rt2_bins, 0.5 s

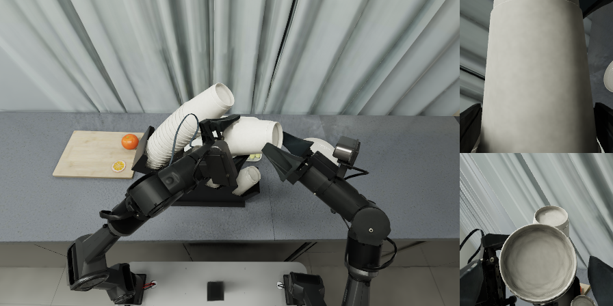R 207 -131 496, 66 73 14, 69 -52 -51, 80. L 241 -55 465, 70 -70 -12, -43 -28 -86, 84. Camera -82 -27 883, 56 -2 -83, 1 -100 3

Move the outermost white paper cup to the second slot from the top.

0 132 132 127 128 128 128 94 128 128 128 129 128 129 68
